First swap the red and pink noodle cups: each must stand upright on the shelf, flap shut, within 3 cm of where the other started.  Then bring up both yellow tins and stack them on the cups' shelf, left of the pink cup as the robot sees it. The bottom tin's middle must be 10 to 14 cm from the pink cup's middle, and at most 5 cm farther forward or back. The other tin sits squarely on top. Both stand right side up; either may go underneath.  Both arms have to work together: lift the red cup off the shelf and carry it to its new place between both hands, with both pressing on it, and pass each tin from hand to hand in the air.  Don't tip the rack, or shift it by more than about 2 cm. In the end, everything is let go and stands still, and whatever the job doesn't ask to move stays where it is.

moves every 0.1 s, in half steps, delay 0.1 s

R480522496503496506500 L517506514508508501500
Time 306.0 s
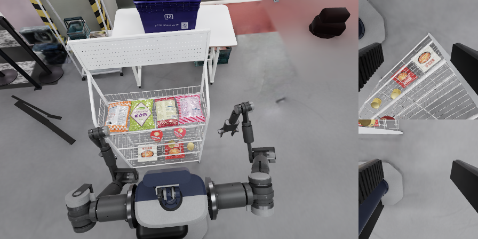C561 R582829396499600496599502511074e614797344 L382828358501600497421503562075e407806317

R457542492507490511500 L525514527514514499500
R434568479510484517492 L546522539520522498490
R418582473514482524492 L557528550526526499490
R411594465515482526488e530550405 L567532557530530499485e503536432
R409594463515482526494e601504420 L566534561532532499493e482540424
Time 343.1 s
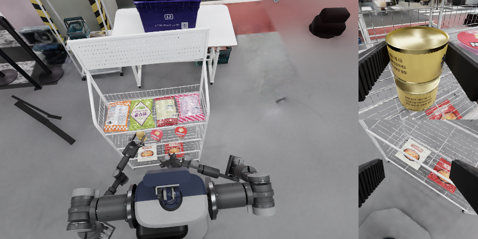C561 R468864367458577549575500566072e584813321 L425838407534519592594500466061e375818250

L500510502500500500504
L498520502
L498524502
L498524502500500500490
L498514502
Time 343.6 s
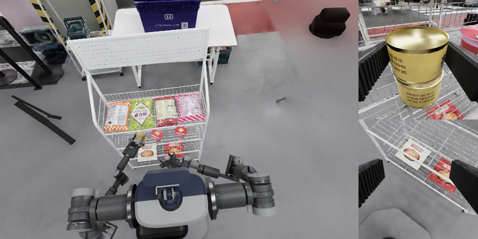C561 R468864367458577549575500566072e584813321 L425842408534519592594501465061e378818249

L500504500500498500504
hold
hold
L500500500500502500490
hold
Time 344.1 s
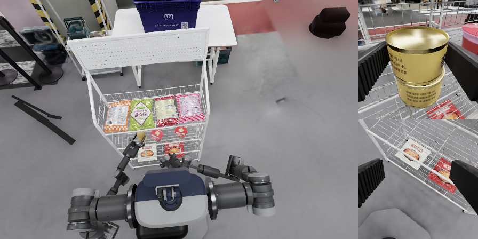C561 R468864367458577549575500566072e584813321 L425842408534519592594500466061e380819249

L498500500500500500514
L500500500500500500515
L494496481500500500512
L488490465500500500505
L485490454
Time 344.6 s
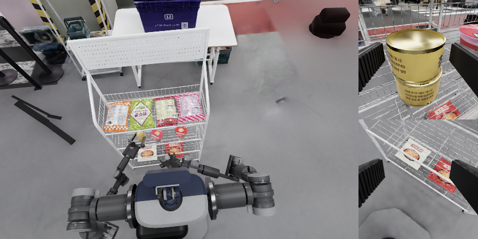C561 R468864367458577549575500566072e584813321 L424841405534518592594500466073e379818245

L481490448
L478490439
L476490437
L481494450
L488496463
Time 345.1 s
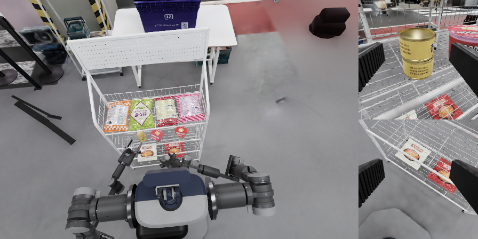C561 R468864367458577549575500566072e584813321 L419838391534518592594500466073e376814233

L494498481
L499500494
hold
hold
hold
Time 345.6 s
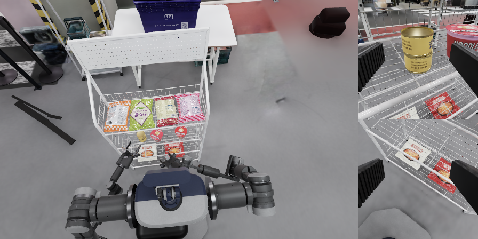C561 R468864367458577549575500566072e584813321 L418837389533518592594500466073e375812230

hold
hold
hold
hold
hold
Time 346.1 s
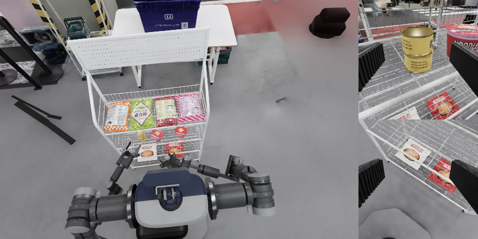C561 R468864367458577549575500566072e584813321 L418837389533519592594500466073e375812230

hold
hold
hold
hold
hold
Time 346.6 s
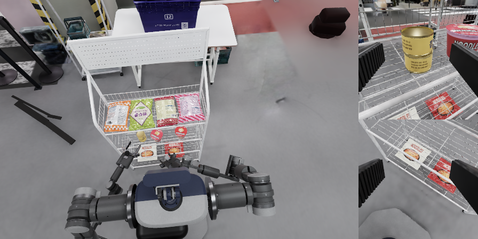C561 R468864367458577549575500566072e584813321 L418837389534519592594500466073e375812230

done
